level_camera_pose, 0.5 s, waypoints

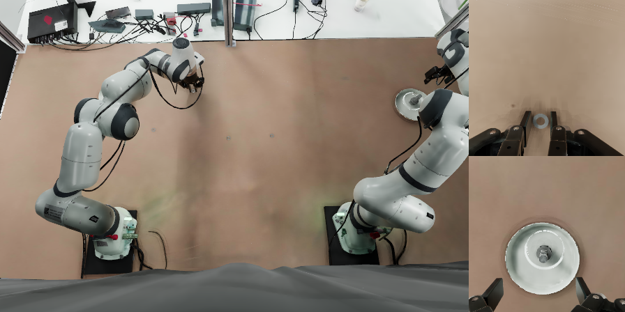R 914 1125 744, 0 100 0, 100 0 3, 87. L -224 1296 819, 0 100 0, 100 0 4, 26. Camera 1309, 0 95 33, 100 1 0
R728781436500600500600500503087 L444824455500600500600500504026

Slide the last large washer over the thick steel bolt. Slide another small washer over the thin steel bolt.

L443822454500600499600500503000
